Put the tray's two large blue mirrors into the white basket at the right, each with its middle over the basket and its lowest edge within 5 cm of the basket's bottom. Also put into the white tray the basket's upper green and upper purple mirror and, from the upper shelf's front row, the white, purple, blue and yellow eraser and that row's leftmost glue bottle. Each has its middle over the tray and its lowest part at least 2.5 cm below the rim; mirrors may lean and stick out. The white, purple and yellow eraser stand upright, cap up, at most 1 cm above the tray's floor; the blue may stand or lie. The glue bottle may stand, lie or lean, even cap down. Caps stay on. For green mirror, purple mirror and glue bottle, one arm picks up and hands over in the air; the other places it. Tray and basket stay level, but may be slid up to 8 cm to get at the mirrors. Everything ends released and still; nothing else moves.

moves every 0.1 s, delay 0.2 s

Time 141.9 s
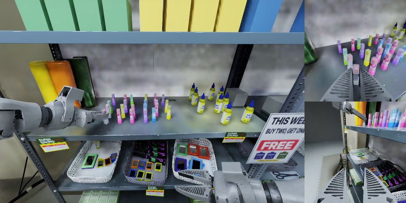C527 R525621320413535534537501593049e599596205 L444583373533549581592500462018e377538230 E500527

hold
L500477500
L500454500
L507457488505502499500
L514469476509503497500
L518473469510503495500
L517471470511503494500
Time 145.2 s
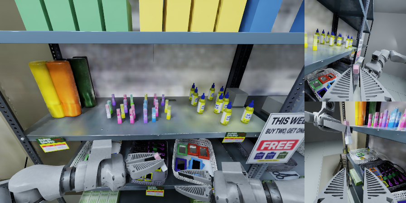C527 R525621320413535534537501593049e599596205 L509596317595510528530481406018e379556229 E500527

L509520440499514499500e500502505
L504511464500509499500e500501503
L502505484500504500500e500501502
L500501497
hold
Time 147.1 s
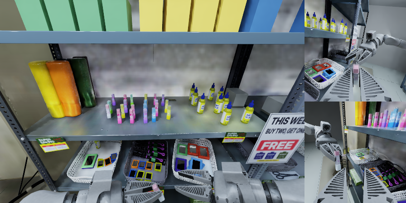C527 R525621320413535534537501593049e599596205 L502622317594517530533484407018e381564230 E500527

L435525585502475504500e511526506
L402541613500464506500e517538513
L429525580500475504500e513527511
L429523572500475502500e516528517
L404541588497465503500e524536528
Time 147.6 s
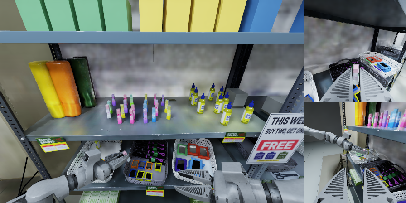C527 R525621320413535534537501593049e599596206 L463642368563526573577492437018e387580233 E500527

L397548591495461503500e530539541
L416544577495466502500e533534548
L438540564494470501500e535527553
L459534553493475501500e535519554
L477527544493480502500e533511552
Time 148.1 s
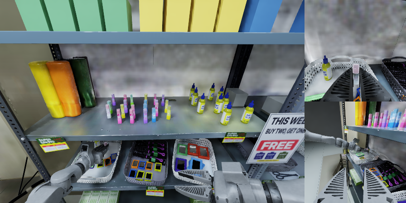C527 R525621320413535534537501593049e599596206 L419665405511537592599495490018e399595249 E500527

L490520535493484502500e530505548
L499511528494488501500e525500540
L503505520496492501500e519498530
L503502512498496501500e512498518
L501501505e505499508
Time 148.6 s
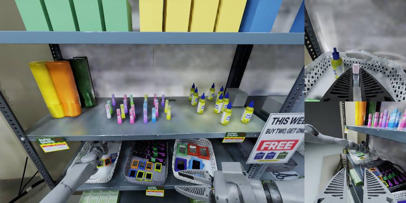C527 R525621320413535534537501593049e599596206 L409678422482548586598499521018e413599271 E500527

hold
hold
hold
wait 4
L500500500500500500520
L500500500500500500520
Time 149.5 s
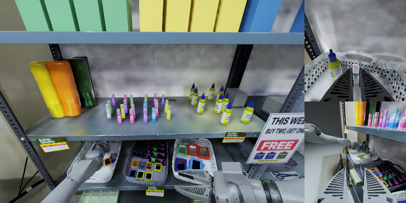C527 R525621320413535534537501593049e599596206 L410679424479549585597500523018e416599275 E500527

L500500500500500500513
hold
hold
hold
hold
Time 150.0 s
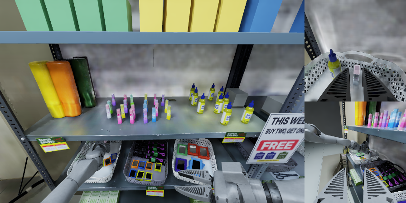C527 R525621320413535534537501593049e599596206 L410679424479549585597500523037e416599274 E500527

L504488486
L507475471
L507478472
L507485480
L504492491
L501499496
